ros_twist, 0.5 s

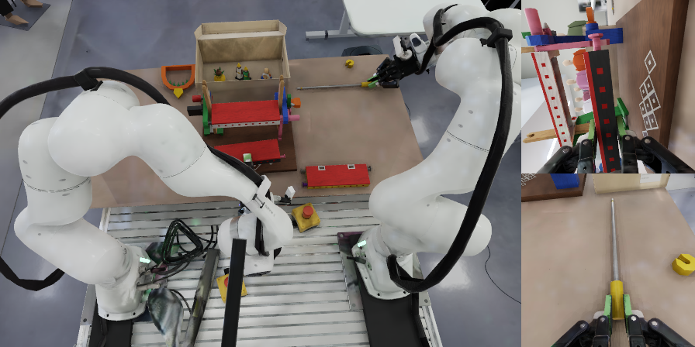R 598 -489 19, 1 77 -64, 100 -1 1, 18. L 257 -3 91, 99 5 -10, -10 -1 -100, 26. Camera -193 -21 939, 43 -2 -90, -7 -100 -1

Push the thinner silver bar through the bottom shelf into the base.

right_twist: {linear: {x: -0.002, y: -0.024, z: 0.078}, angular: {x: 0.00, y: 0.00, z: 0.00}}
right_gripper: {position: 0.000}
left_twist: {linear: {x: 0.000, y: 0.000, z: 0.000}, angular: {x: 0.00, y: 0.00, z: 0.00}}
left_gripper: {position: 0.000}
